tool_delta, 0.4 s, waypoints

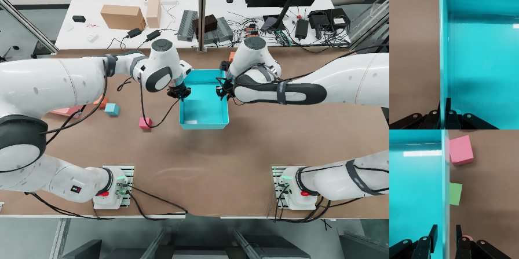R 149 721 425, -11 99 0, 99 11 0, 30. L -83 728 427, 9 100 0, 100 -9 1, 4. Camera 938, -2 95 32, 100 2 0

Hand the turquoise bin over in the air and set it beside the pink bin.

R499500491500499500509 L500500500500500500496
